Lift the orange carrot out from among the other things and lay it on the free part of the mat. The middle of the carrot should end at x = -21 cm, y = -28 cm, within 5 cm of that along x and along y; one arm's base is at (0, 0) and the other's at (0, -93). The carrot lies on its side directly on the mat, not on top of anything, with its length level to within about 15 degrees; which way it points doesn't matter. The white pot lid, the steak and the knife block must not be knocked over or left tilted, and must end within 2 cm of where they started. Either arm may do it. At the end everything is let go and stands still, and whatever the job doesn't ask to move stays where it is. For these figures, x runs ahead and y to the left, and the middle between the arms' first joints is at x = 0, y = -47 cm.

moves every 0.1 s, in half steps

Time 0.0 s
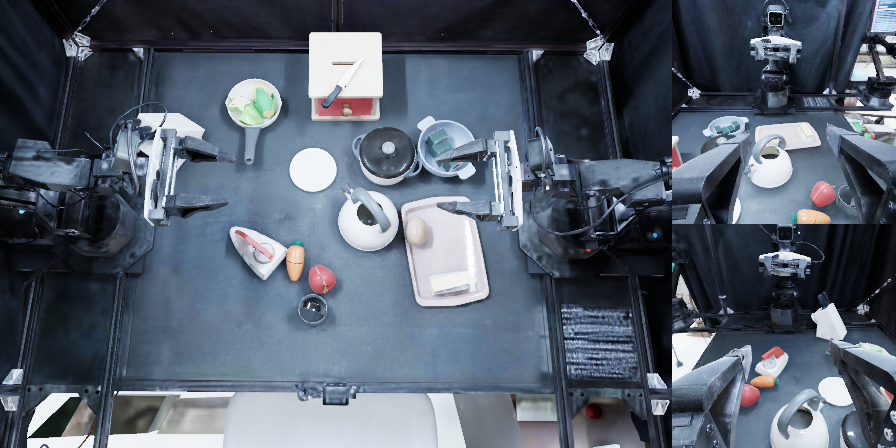C574 R534696321400501503503496600064 L457695323600499495495493400065

L527508501511500517481
L552516500522502535481
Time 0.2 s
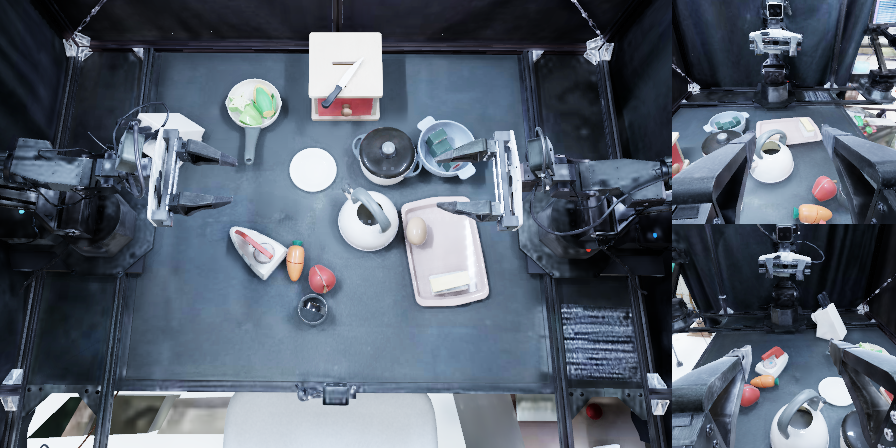C574 R534696321400501503503496600064 L459697323600506494495496400052

L572520502529504547490
L577522500534506552500
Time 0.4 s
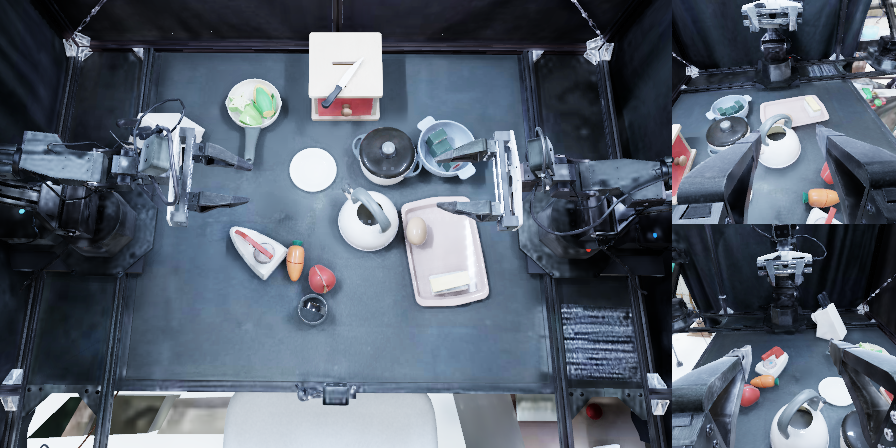C574 R534696321400501503503496600064 L465699323597522495494505400046

L572526497534512552500
L567528493531516553500
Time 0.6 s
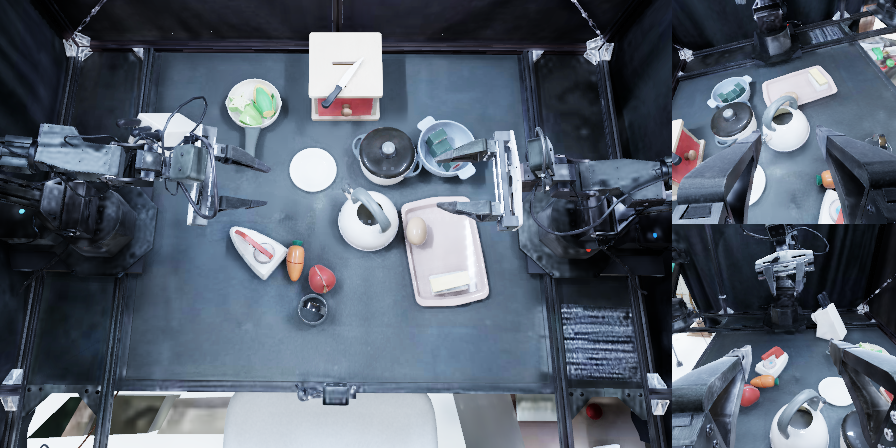C574 R534696321400501503503496600064 L471703323592540495487516402046

L560528489525518552500
L556528489523520551500
